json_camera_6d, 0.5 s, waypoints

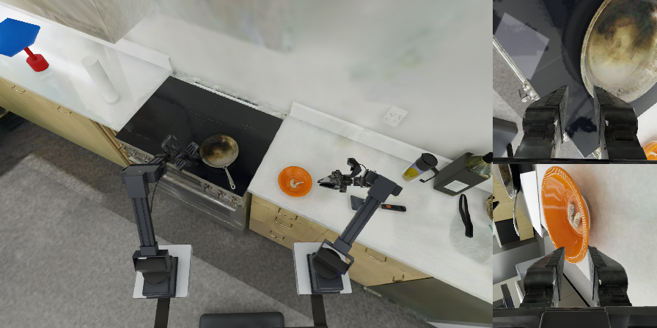R 358 92 1241, -81 5 58, 51 55 67, 26. L -237 -17 1274, 35 14 93, 65 -75 -13, 27. Camera 1205, 2 -48 -88
{"right": {"position": [0.358, 0.092, 1.241], "rotation": [0.288, -0.835, 0.468, 0.507, 0.548, 0.665], "gripper": 0.026}, "left": {"position": [-0.237, -0.017, 1.274], "rotation": [-0.672, -0.653, 0.350, 0.653, -0.745, -0.135], "gripper": 0.027}}

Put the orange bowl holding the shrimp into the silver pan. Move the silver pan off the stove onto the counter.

{"right": {"position": [0.324, 0.108, 1.276], "rotation": [0.288, -0.835, 0.469, 0.505, 0.549, 0.666], "gripper": 0.025}, "left": {"position": [-0.224, -0.024, 1.328], "rotation": [-0.672, -0.653, 0.349, 0.653, -0.745, -0.137], "gripper": 0.027}}
